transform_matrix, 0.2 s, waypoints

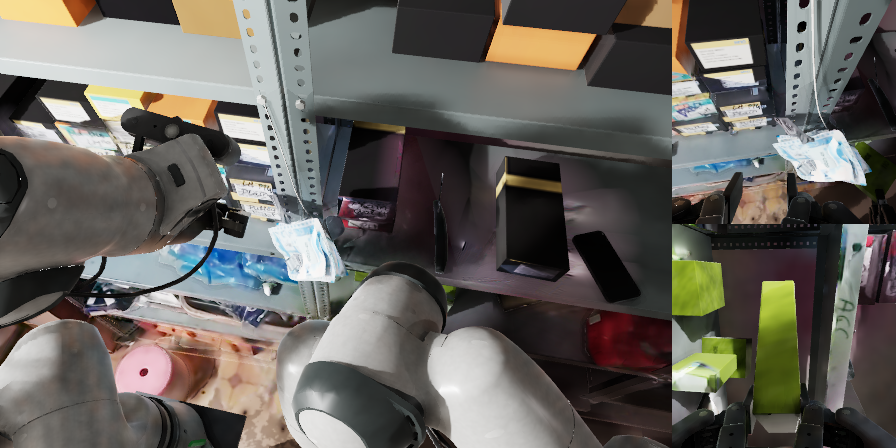R 258 -89 280, 99 -14 -6, 6 4 100, 37. L 284 203 700, 54 -8 -84, -14 -99 0, 41. Camera 4 -13 1200, 50 11 -86, 20 -98 0
right matrix: 0.140 0.062 0.988 0.258 0.989 0.035 -0.142 -0.089 -0.044 0.997 -0.057 0.280; gripper: 0.037
left matrix: 0.832 -0.144 0.536 0.284 -0.123 -0.990 -0.076 0.203 0.541 -0.003 -0.841 0.700; gripper: 0.041

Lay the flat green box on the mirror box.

right matrix: 0.237 0.045 0.970 0.224 0.970 0.045 -0.239 -0.106 -0.054 0.998 -0.033 0.324; gripper: 0.000
left matrix: 0.831 -0.144 0.538 0.284 -0.123 -0.990 -0.075 0.203 0.543 -0.004 -0.840 0.700; gripper: 0.042
